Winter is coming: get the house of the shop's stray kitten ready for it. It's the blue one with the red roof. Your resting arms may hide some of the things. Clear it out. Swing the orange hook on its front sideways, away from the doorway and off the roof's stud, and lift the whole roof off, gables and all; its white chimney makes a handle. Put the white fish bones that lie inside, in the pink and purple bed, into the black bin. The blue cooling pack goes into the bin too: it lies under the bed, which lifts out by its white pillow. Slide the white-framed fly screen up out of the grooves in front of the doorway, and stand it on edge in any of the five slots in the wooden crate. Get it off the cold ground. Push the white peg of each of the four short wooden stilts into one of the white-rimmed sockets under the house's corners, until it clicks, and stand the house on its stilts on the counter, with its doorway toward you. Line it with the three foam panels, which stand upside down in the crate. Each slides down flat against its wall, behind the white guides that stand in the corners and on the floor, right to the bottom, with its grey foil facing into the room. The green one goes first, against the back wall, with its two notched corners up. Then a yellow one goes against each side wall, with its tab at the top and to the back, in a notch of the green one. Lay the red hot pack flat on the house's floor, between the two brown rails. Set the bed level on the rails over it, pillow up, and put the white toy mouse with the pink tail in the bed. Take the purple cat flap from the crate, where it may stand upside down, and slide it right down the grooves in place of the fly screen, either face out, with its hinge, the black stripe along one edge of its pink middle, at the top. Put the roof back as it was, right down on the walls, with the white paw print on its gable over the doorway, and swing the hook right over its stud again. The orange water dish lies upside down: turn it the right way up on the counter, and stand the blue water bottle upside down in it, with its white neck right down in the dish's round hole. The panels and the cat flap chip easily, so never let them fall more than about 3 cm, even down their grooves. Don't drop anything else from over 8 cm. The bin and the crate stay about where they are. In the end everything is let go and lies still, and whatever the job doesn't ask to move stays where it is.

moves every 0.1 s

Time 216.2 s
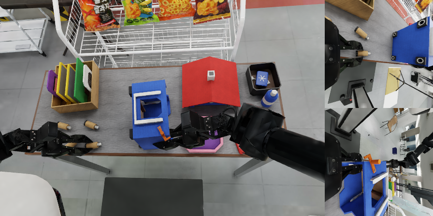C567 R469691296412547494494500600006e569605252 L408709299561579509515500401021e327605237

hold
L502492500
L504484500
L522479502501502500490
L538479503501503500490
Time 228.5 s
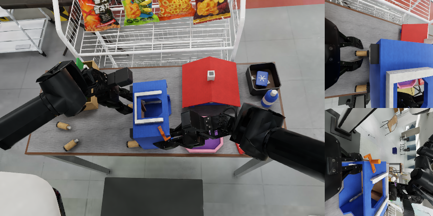C567 R469691296412547494494500600006e569605252 L447706336536593502506500400038e372622273

L493483499
L481479495501498499500
L472479490501495497500
L460490481501490496500
L454498474502488495500
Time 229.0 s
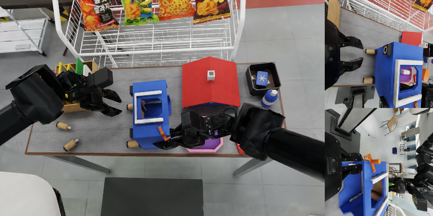C567 R469691296412547494494500600006e569605252 L435697331540591509516503401039e358621264

L451502468501488494500
L451502468501487494500
L452501469501487494500
L452501468500487494500
L450502468501487495500
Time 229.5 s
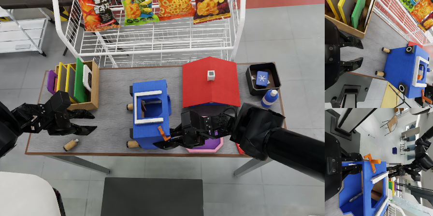C567 R469691296412547494494500600006e569605252 L411697317547585523538503408039e336619237

L450503468501487495500e471480441
L450503466500488495500e475474443
L450503466500487495500
L457504470500489497500
L464505473499492498500
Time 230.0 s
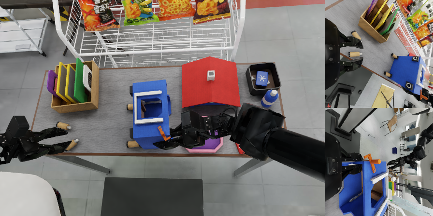C567 R469691296412547494494500600006e569605252 L390696303549579536557502418039e325606212

L477504481499495498500
L483505487499496500500
L492502494
L498500498
hold
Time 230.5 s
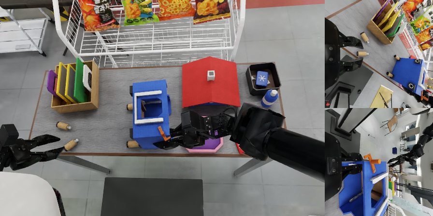C567 R469691296412547494494500600006e569605252 L384697299548579538561501421039e324602207

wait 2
L501505500
L502512501
L503520501
L504522502
L504519501
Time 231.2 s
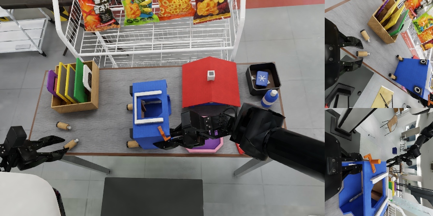C567 R469691296412547494494500600006e569605252 L385704300548579538561501421039e326606208

L504516501
L503510501
L502507500
L501503500
L501502499
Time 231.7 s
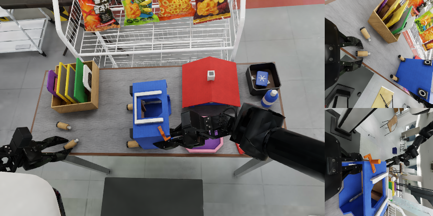C567 R469691296412547494494500600006e569605252 L386709301548579538561501421039e328611209

L501501499499501499461
L501502499499501499461
L499502500500500500471
L500501499500500500479
L500501499500500500479
L500501499500500500479
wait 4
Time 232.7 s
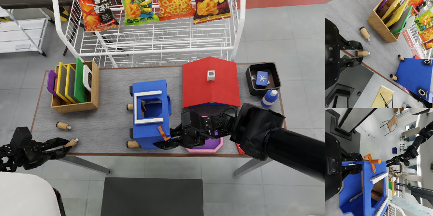C567 R469691296412547494494500600006e569605252 L386709301549579538560500420021e327610209

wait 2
L500490499
L500480499
L517470501500506500490
L533467500500511500490
L547465501501515500490
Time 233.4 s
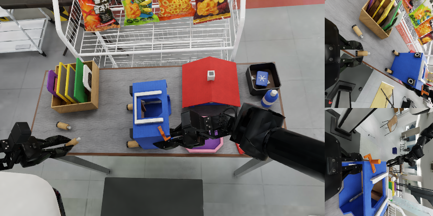C567 R469691296412547494494500600006e569605252 L395698299552579531553499415021e326607213

L551468501501517500490
L554468502502517499490
L554468503502516499490
L555467502502517499490
L556466503502517499490
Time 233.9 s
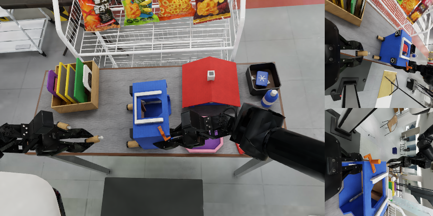C567 R469691296412547494494500600006e569605252 L421684298559579514525499403021e330614227

L555467503502517499490e524522543
L555467502502517499490
L542478503502512500490
L530489503502507500490
L516498501
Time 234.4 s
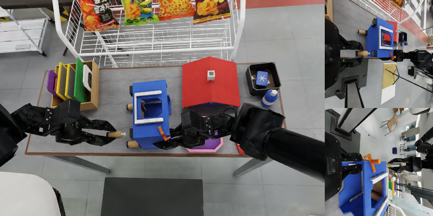C567 R469691296412547494494500600006e569605252 L441674299561579504506500400021e340622244

L508500500
L502501501
hold
hold
hold
L501499501
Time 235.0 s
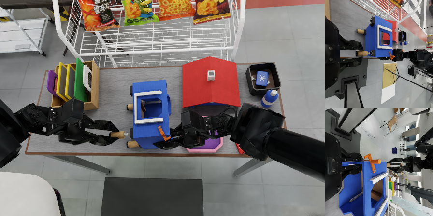C567 R469691296412547494494500600006e569605252 L444674299561579503505500400021e342622245

L502498501
L505498500
L507499500
L508499500
L506498500
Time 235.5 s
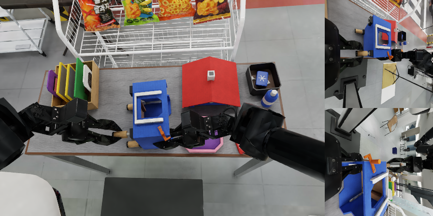C567 R469691296412547494494500600006e569605252 L446674299561579503505500400021e344623247

L505499501
L505499501
L506499500
L507499500
L507499500
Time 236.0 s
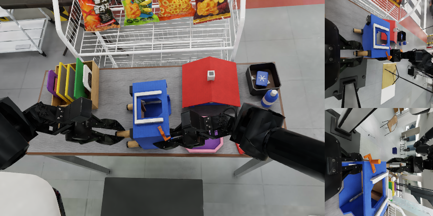C567 R469691296412547494494500600006e569605252 L449674299561579503505500400021e346625249

L507499500
L505499500
L504499500
L504499500
L504499500
L504499500
L504499500
L504499500
L504499500
L504498500500500499519
L504498500500500499519
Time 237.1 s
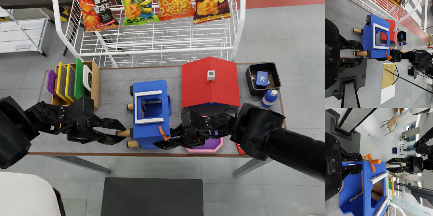C567 R469691296412547494494500600006e569605252 L450674299561579503505500400028e347625249

L503498499501500499516
L499499500501500499507
L493492499
L487485500
L476482504500501501500
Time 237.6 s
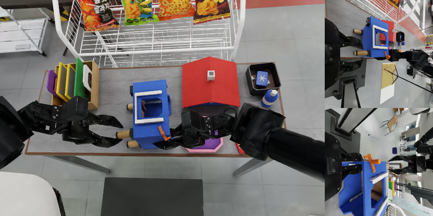C567 R469691296412547494494500600006e569605252 L448671299562578503505500400039e345624248

L465483507501503502500
L454492514503504504500
L449501516503506504500
L447512518503506505500
L447518517502505505500
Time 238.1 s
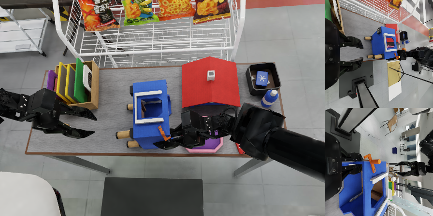C567 R469691296412547494494500600006e569605252 L424669306558582500493505400039e332610243

L450523513501505505500
L450526513502505505500
L451527512502505504500
L451528513501505504500
L451528513501505505500e502505498
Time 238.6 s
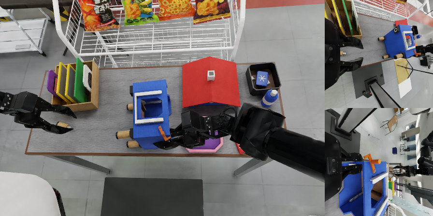C567 R469691296412547494494500600006e569605252 L400682313552586498482509402039e328606239

L452527514501505504500
L455526514502505503500
L453526515502505504500
L461522512501504504500
L469517510501503503500
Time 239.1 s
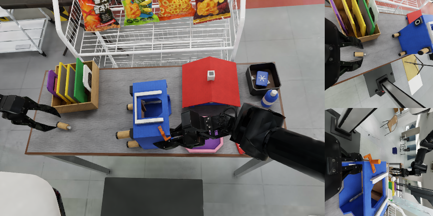C567 R469691296412547494494500600006e569605252 L378694319546589496471510405039e331610242

L481510507
L487507505500501501500
L495502502
hold
hold
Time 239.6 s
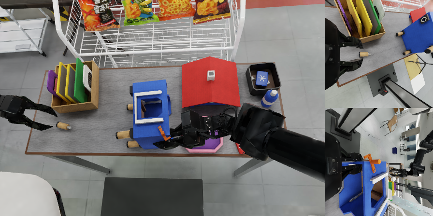C567 R469691296412548494494500600006e569605252 L373697321545589496470510405039e333611244

hold
L501505499
L503512499500499500500
L504520499
L504524497
L503521498
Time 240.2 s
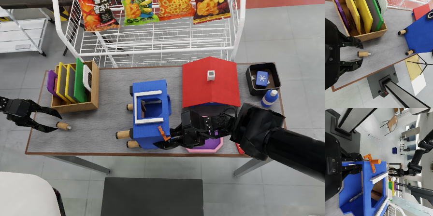C567 R469691296412547494494500600006e569605252 L375704320545589496470510405039e335614245

L503517499
L501511500
L501506500
L500503501
L501502501
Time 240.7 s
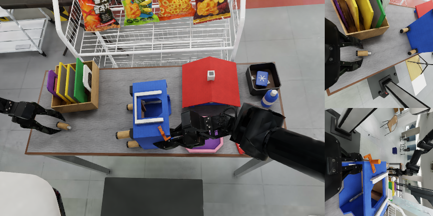C567 R469691296412547494494500600006e569605252 L375709320545589496471510405039e337616246

L501501500501499500461
L501501500501499500461
L499500499500500500471
L498500500500500500479
L498500501500500500479
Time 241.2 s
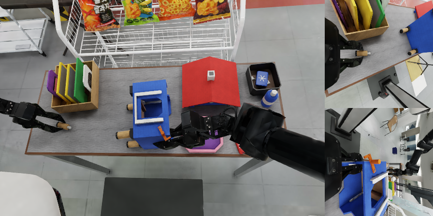C567 R469691296412547494494500600006e569605252 L376709320545589497471511405022e337616246

L499500501500500500478
hold
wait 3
L500489500
L500479500
L514470505500497500490
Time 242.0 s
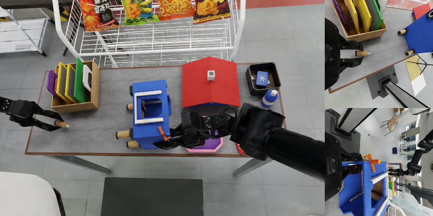C567 R469691296412547494494500600006e569605252 L376703321545589497472510404022e336614245

L529467508499495500490
L545466509498495500490
L547468511498494500490
L552467513499494499490
L550467513499494500490
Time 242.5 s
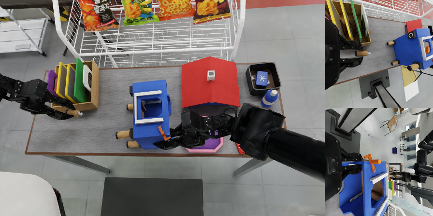C567 R469691296412547494494500600006e569605252 L398688326544590498485505401022e338614249

L551467513499494500490
L552469512499494500490e524512523
L553472512499494500490e529512526
L554474513499493499490
L555482514499493499490
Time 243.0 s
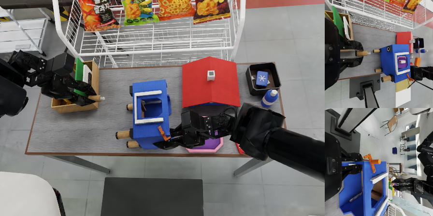C567 R469691296412547494494500600006e569605252 L423674333543590501499502400022e351619261

L557489513498494500490
L544497509499496500490
L530501505500498500490
L514505503
L509503501
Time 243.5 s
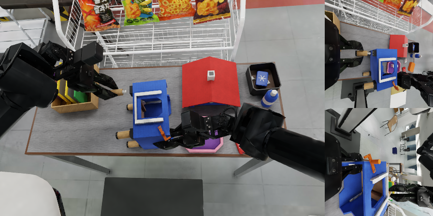C567 R469691296412547494494500600006e569605252 L440674336543590502505500400022e364621270

L502502501
hold
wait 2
L502501500
L505501500
L507500500
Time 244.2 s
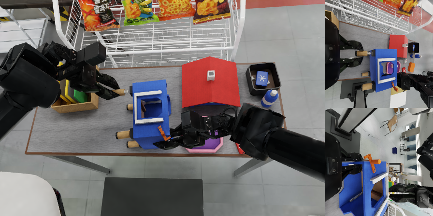C567 R469691296412547494494500600006e569605252 L442674336543590502505500400022e365621270

L508500500
L507499501
L506499500
L505499501
L506500501
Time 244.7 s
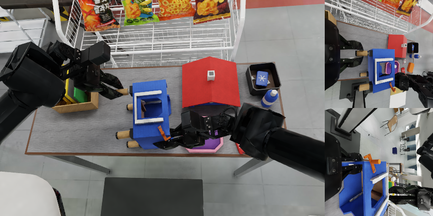C567 R469691296412547494494500600006e569605252 L445674336543590502505500400022e368621272

L507499501
L507499500
L506500500
L506500500
L504499500
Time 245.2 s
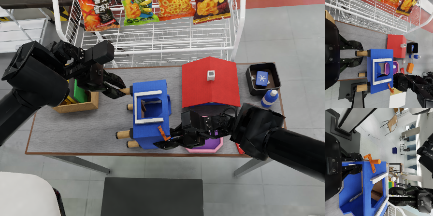C567 R469691296412547494494500600006e569605252 L447674337543590502506500400022e370621272

L504499500
L503499500
L503499499
L503499499
L503499499
L503499499
L503499499
L503499499500500500519
L503499499500500500519
L502499499500500499516
L498500501500500500507
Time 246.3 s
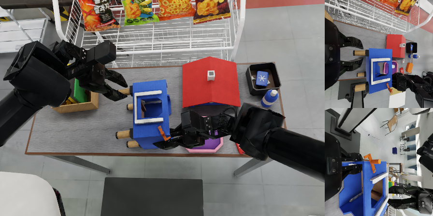C567 R469691296412547494494500600006e569605252 L449674336543590502505500400038e370621272

L493491501
L488482501
L483477505505495496478
L480476508510490493478
R501492500502499499495 L476485508513485489484
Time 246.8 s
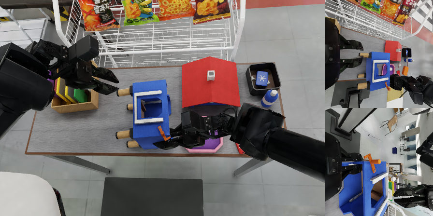C567 R469691296412548494493500600006e569604252 L443664339549586516515510402022e364623266

R502484501503497498495 L477490510517482486493
R505476508509492493495 L474497508516480484500
R507470515515488488495 L474500507514480483500
R507466520518486487495 L473505508512479483500
R507467520519485487495 L472507508512479483500
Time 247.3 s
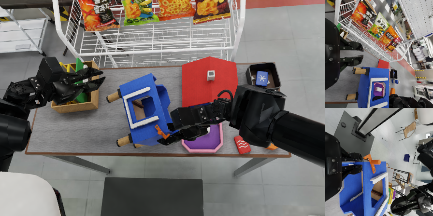C567 R474683298427567488471485595006e572596252 L431659346557557559553529421018e364642236

R507471520519485486495 L469512509508477483500
R507474520518485486495 L465517510503476483500
R506478520518485486495 L464518513496475485500
R505481520518485486495 L463520514491474488500e525506495
R503483520518484486495 L468513515486476492500e517502519
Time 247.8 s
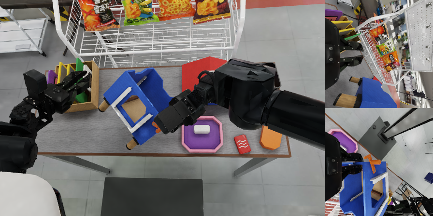C567 R480675306453588495440472574006e572588256 L414668353536548580588510454018e380649222

R503486520518484486495 L470512513481478496500
R503490519517484486495e493497511 L475501517482479498500
R503492519517484485495e492499511 L478502516481480499500
R500495519517485486495 L478505518486481499500e516487548
R497495511510491493495 L488500514495490500500e495491525
